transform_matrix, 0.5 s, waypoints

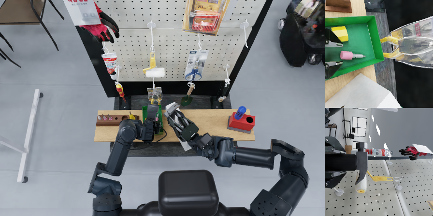R 418 19 439, 67 65 37, 69 -72 0, 30. L 486 107 200, 56 -10 -82, -19 -98 0, 26. Camera 15 48 1322, 44 1 -90, -1 -100 -2
right matrix: -0.269 0.695 0.667 0.418 -0.255 -0.719 0.646 0.019 0.929 0.004 0.371 0.439; gripper: 0.030
left matrix: 0.807 -0.185 0.561 0.486 -0.153 -0.983 -0.104 0.107 0.570 -0.002 -0.821 0.200; gripper: 0.026

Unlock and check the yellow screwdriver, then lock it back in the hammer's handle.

right matrix: -0.268 0.695 0.667 0.418 -0.255 -0.719 0.646 0.019 0.929 0.003 0.370 0.439; gripper: 0.000
left matrix: 0.717 -0.220 0.662 0.458 -0.146 -0.975 -0.166 0.111 0.682 0.022 -0.731 0.258; gripper: 0.046
